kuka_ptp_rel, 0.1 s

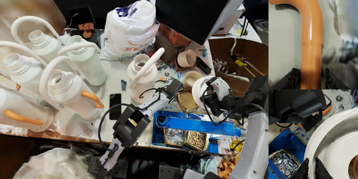R joints -25 91 97 -81 -37 -62, 333 -233 260, 44 46 -77, 67 -74 -6, 9. L joints -37 132 99 -30 -15 -24, 459 -108 14, 50 -7 -86, -17 -99 -2, 35. Camera 102 11 781, 43 10 -90, 12 -99 -6

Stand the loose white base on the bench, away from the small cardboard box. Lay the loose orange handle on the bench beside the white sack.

R: GRIP(0.0)
L: PTP_REL {A1 -0.25, A2 -1.40, A3 -0.51, A4 -0.48, A5 -0.70, A6 -0.40}
L: GRIP(36.3)
